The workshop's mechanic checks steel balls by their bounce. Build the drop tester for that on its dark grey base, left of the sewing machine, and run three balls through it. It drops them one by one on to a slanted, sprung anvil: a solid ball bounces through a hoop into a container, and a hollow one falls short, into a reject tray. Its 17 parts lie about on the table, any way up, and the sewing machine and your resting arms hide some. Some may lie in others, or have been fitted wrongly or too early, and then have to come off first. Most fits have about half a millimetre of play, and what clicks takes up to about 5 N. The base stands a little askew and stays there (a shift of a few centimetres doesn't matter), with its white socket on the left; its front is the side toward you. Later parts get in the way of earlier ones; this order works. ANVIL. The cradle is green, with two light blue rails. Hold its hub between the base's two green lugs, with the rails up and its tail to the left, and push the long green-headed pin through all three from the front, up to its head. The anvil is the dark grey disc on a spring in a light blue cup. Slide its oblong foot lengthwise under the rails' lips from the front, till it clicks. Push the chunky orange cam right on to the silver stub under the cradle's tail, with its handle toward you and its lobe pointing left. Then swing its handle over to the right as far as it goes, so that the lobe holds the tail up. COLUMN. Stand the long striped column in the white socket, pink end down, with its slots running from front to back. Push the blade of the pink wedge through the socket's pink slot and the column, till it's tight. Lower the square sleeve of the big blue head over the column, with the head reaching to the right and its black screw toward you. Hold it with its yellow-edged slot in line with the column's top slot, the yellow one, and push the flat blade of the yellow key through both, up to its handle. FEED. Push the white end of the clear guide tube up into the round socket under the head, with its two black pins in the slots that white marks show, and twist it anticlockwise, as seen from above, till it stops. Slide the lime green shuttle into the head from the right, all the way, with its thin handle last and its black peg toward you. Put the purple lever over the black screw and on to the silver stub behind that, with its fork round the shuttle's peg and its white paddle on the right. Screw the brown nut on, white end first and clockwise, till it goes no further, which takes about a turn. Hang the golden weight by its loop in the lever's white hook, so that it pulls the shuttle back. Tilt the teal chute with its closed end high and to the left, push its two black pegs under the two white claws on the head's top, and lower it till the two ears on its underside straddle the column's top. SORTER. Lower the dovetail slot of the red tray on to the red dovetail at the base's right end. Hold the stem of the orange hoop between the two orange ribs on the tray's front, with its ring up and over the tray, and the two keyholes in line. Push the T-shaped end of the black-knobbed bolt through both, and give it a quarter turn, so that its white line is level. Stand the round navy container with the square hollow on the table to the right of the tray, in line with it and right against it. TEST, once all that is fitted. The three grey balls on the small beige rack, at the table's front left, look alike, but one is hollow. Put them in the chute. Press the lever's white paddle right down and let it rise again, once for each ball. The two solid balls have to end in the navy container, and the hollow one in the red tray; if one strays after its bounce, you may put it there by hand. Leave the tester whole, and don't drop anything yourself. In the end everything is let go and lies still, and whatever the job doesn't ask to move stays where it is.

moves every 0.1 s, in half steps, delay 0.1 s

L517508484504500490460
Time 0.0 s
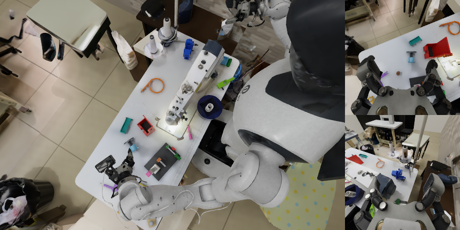C576 R563669427403525509509502600121e661682359 L434699251451558566580499560120e539687211

L532518468508500482460
L558536434511498468460e534470413
L579546419515498457460e547456391
L595560404509498458460
L601562408507496463468
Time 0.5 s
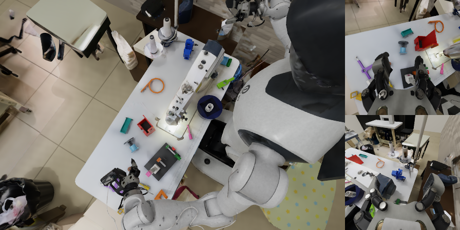C576 R563669427403525509509502600121e661682359 L445703242464558573578476558063e544682199

L605560417504494468484e581456433
L608558425501494471494e584448434
L608562446500494472500
L600558469501494476500
L604560506508496477500e569474485
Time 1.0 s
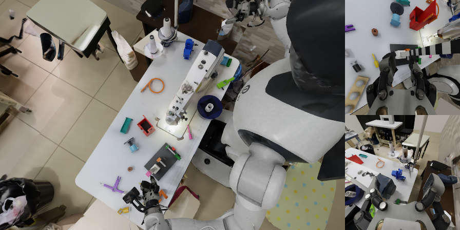C576 R563669427403525509509502600121e661682359 L472718223478563575565452559032e564673185

L611564529512498476500e568470486
L621570544514502475500
L618564552514500477500
L602554550513500480500e549492510
L589546544513500484500e536488505
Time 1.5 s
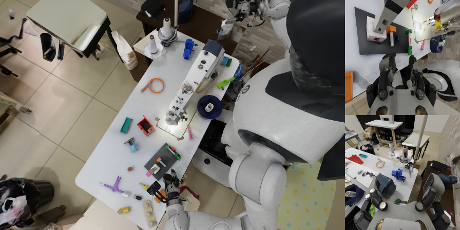C576 R563669427403525509509502600121e661682359 L497732230488559580554436555032e578670186

L563536529508500488500
L544526519506500489500
L519510510
L508504503
L504502500
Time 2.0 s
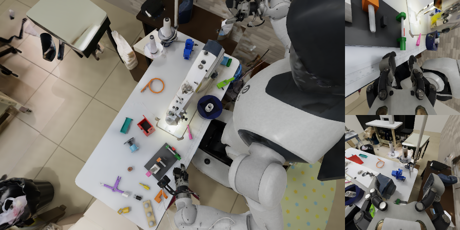C576 R563669427403525509509502600121e661682359 L510739237494554584548428550032e583669187

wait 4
L496510517
L491520536
L486520546
L486518545
L488516535
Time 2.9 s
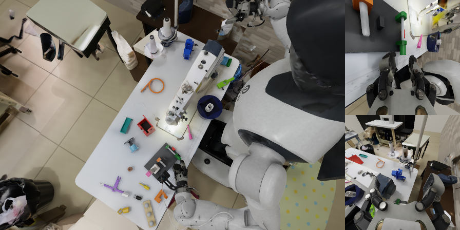C576 R563669427403525509509502600121e661682359 L510743244494554584547427550032e583672190

L490514530
L494506517e491504499
L495500509e493498492
hold
hold
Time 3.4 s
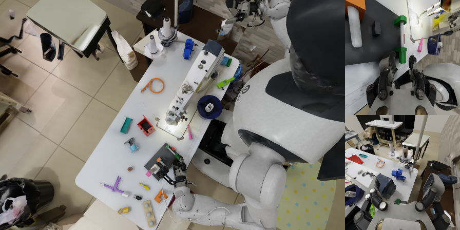C576 R563669427403525509509502600121e661682359 L508745248494553584547427550032e581675192

hold
L497500499502500499469
L497500499502500499469
L498500501500500500481
L498500501500500500483
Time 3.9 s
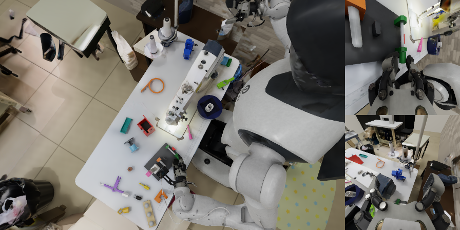C576 R563669427403525509509502600121e661682359 L508745248494553585547427549018e581674191

L500500500500500500483
L500500500500500500483
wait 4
L503500497
L508500493
L511500489
L513500488
L513500490
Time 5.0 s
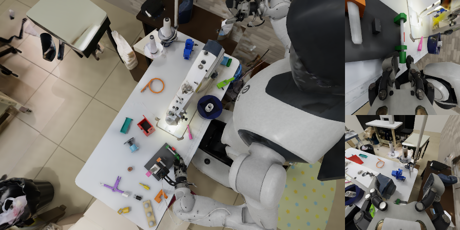C576 R563669427403525509509502600121e661682359 L509745247494553585547427549018e582674191

L513502490
L512502491e502484484
L512500491e501482480
L514502488
L514502488
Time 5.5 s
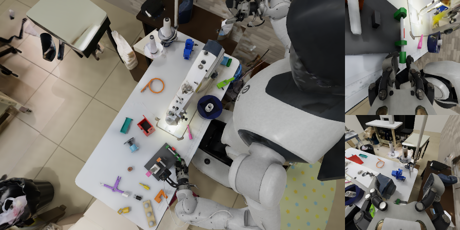C576 R563669427403525509509502600121e661682359 L512745245494553585547427549018e583671189

L514500488
L513500488
L512500491
L512500491e500482485
L513500488e501480482
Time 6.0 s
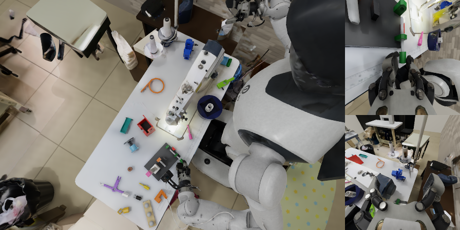C576 R563669427403525509509502600121e661682359 L514745243494553585547427549018e584670188

L516502487
L515500490
L514500488
L513500488
L513500488e501484487
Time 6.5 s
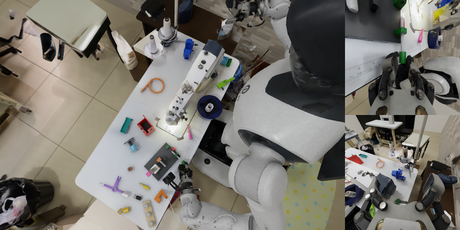C576 R563669427403525509509502600121e661682359 L517745241494553584547427549018e585667185

L513500488e500482485
L516502487
L515502490
L514502488
L514500488
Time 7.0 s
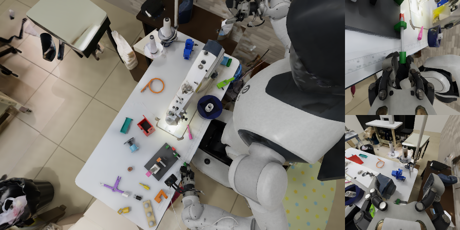C576 R563669427403525509509502600121e661682359 L519745238494553585547427549018e585664183

L514500488e500480485
L513500490e498480484
L515502490
L515502490
L516502487
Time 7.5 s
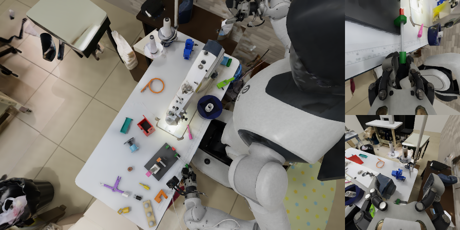C576 R563669427403525509509502600121e661682359 L522745236494553585547427549018e586661181

L514500488
L513500488e499480486
L513500488495500504490e503478486
L519502488491502504490
L516498491491502506490
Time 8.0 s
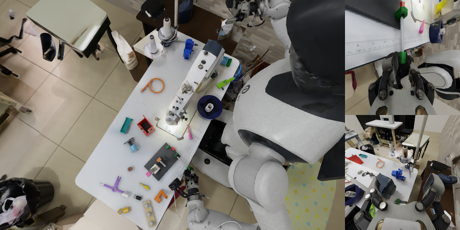C576 R563669427403525509509502600121e661682359 L525746233493555583549429551018e587658180

L512496491492502507490
L510496492494500507490e512478493
L507496495e503480490
L510498498
L504498500
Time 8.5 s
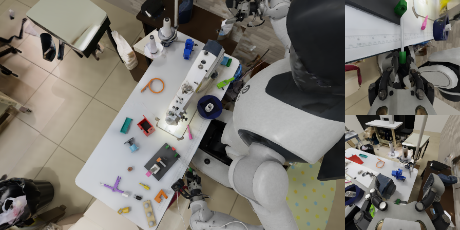C576 R563669427403525509509502600121e661682359 L526746231491559580552434554018e590655179

hold
hold
R502510499507500491460
R506522500511500480460
R512538497523500465460
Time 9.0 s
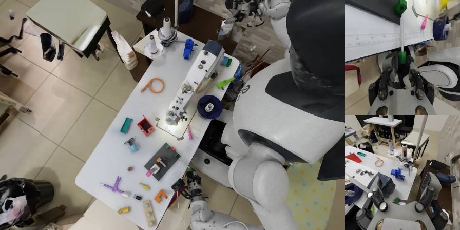C576 R563671427405529510510499600099e662682359 L527746231491559580552434554018e590654179

R514548499529502454460
R517556493534500450470e532466511
R520562490535498447484e537462511
R528576478535492447500
R534582471535486447500
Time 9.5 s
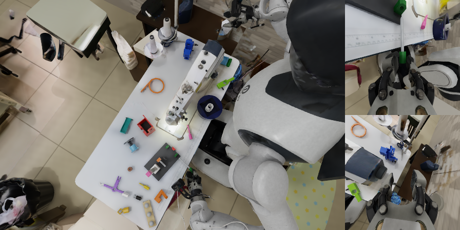C576 R568685427424561523504468595048e668676360 L527745231491559580552434554018e590654179

R546590460532480451500e542464477
R552592453528474452500e551450471
R565594446521464451500
R566586443517458452500
R569580446512458454500e546420503
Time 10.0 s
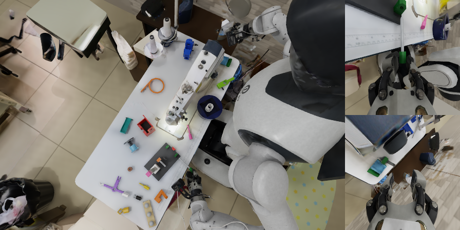C576 R581706418450581529464449578048e677666356 L527745231491559580552434554018e590654179

R566576445508456456500e548400528
R563580453505454453500
R554584457500456452500
R534580471498464458500e480440605
R518576480496470463500e458450620
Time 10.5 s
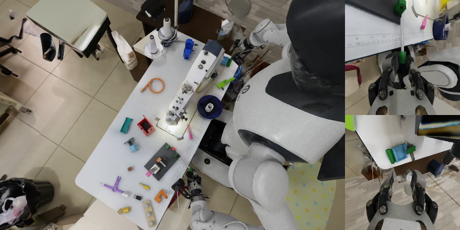C576 R594724408472594521425465556048e683651363 L527745231491559580552434554018e590654179

R509558490497478471500
R505540496497484482500
R500518500499492492500
R500506500e489482522
Re493484514
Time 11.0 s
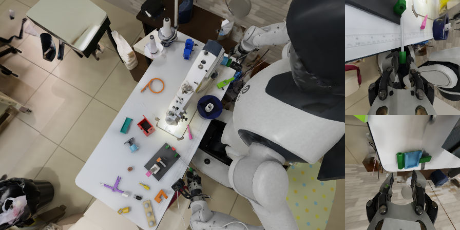C576 R597736405489598516411484542048e675644382 L527745231491559580552434554018e590654179

hold
hold
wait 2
R498522501
R496544501
R497554499e455478555
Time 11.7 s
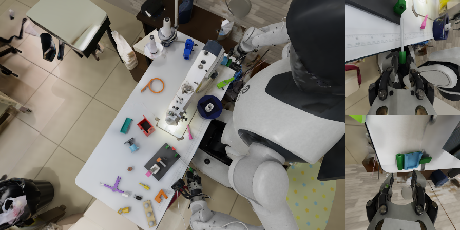C576 R596739406489598516411483542048e673641386 L527745231491559580552434554018e590654179

R497550499501500497500e447474560
R502542499
R504536499
R499520503
R502508499
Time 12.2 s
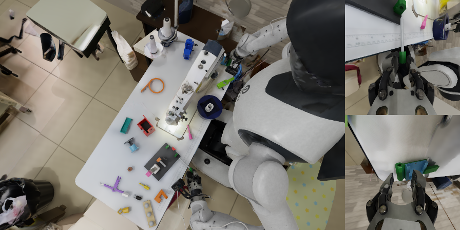C576 R595749406490598517411483543048e663638396 L527745231491559580552434554018e590654179

hold
hold
hold
R499500498498500501460
R499500498500500500460
R501500502500500500465
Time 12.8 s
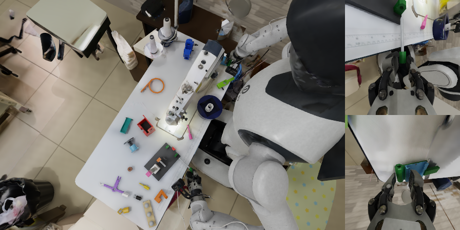C576 R595750406490598516411484542035e662637397 L527745231491559580552434554018e590654179

R500500500500500500467
R500500500500500500467
R500500500500500500467
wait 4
R520486496
R540474493
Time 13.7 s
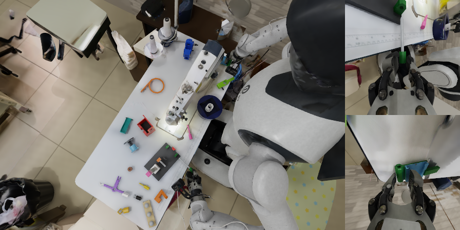C576 R595750406490598517411484542034e662637397 L527745231491559580552434554018e590654179

R549468472493504503490
R545464456487506505490
R524462421471510514490
R504460393456512520490
R492458374447514523490
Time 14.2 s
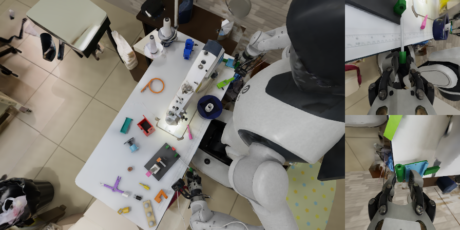C576 R604742396486599505413485546034e679637379 L527745231491559580552434554018e590654179

R488458367443516525490
R484458364442516523490e525492445
R482458363442514521490e518498454
R469456364440512522490
R461456365441508519490
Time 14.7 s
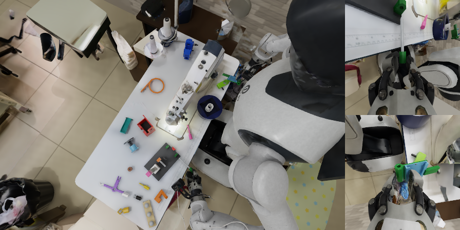C576 R599730359461581456422497563034e686635366 L527745231491559580552434554018e590654179

R449460372444504516490
R438460376444500516490
R422462385452492515490
R411466391458486513490e407564622
R400474396475480514490e398588599
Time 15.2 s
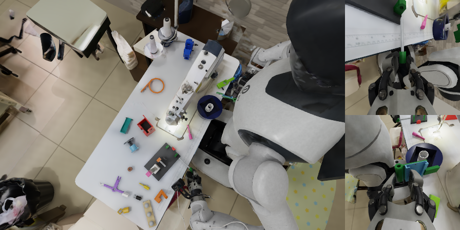C576 R583719327451545425423517561034e679646373 L527745231491559580552434554018e590654179

R408486399492472512490
R391488395506472519490
R376488390517472526490
R379490391526472528490e371636459
R386498397535472529490e350608465
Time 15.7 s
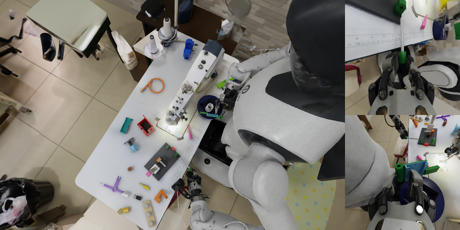C576 R559719301465543417409507542033e656676375 L527745231491559580552434554018e590654179

R392506397542468530490
R391506395547468531490
R391508395549468530490
R392510397551468531490e306512446
R394514407552466533490e307482454
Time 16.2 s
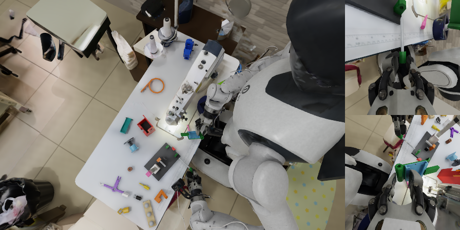C576 R536722279472565429404476516033e621696362 L527745231491559580552434554018e590654179

R396518419555464534490
R398522433555464534490
R404522444550462534490e355426450
R413526466545464532490e372414472
R417526486546466533490
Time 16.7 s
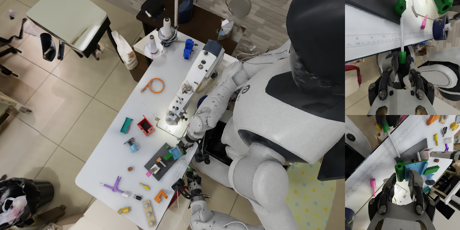C576 R509729258468584456420451466033e578685348 L527745231491559580552434554018e590654179

R436526496537472528490
R450524494528476521490e439432477
R470528499517488510490e456448487
R481528506511494506490
R494520502
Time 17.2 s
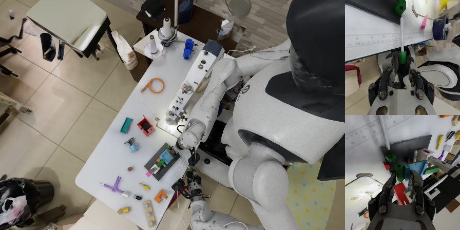C576 R497736255460586470437450440033e561670343 L527745231491559580552434554018e590654179

R498506501
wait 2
R499502503
R500506504
R501506504
R500504504
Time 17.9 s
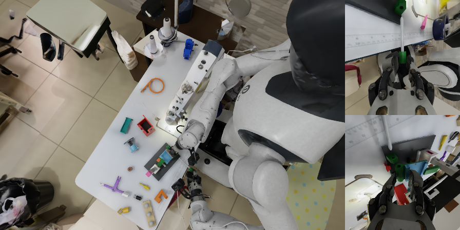C576 R497738256459587470438450439033e561669342 L527745231491559580552434554018e590654179

Re493490503
Re493490503
hold
hold
hold
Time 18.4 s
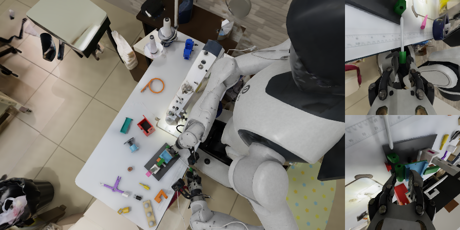C576 R497738257459587471438450439033e560668343 L527745231491559580552434554018e590654179

hold
R502502499
R502504499
R502506499
R500506500
R500510500e491488499
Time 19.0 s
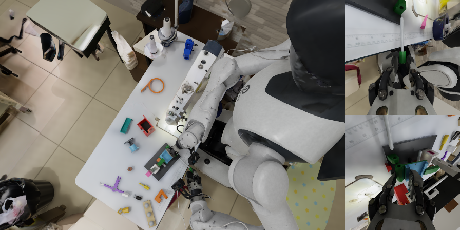C576 R497739256459587471438450439033e560668342 L527745231491559580552434554018e590654179

R500510500e490486497
R501512502
R500512500
R500514500
R500514500
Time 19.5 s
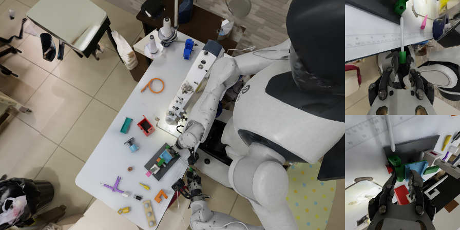C576 R497741256459586471438450439033e559667342 L527745231491559580552434554018e590654179

R503516501
R503516501
R500510500
R500504500
hold
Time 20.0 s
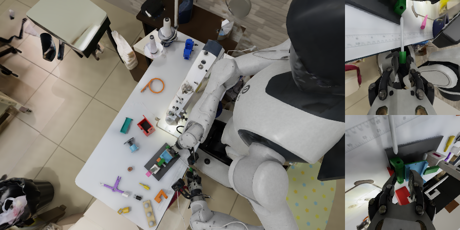C576 R497744256459587471438450439033e559667341 L527745231491559580552434554018e590654179

hold
hold
hold
R501500502
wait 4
L496502506
L491502510
L490500508
L490500508e481490484
L491502510501498502490e477488481
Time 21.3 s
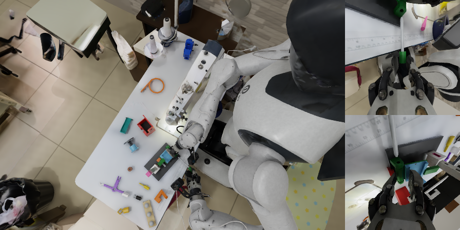C576 R497744256459587471438450439033e560667341 L526746232491559580552434554018e589655179

L498502505
L500502504
L492500507
L491500510e480492487
L489500511e474490483
